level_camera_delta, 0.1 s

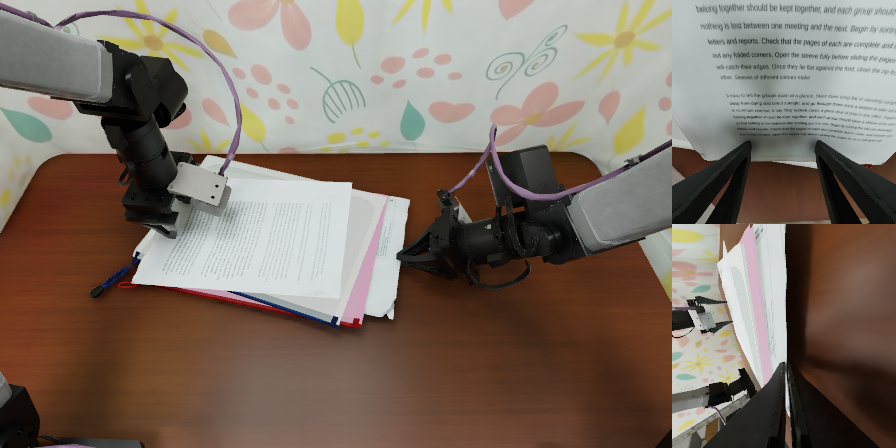R 105 493 292, -78 60 16, 58 80 -14, 2. L -246 494 369, -2 100 1, -10 0 -100, 63. Camera 520, 0 81 58, 100 0 0

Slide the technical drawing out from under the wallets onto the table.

R499503495498498500498 L500511496498500500499
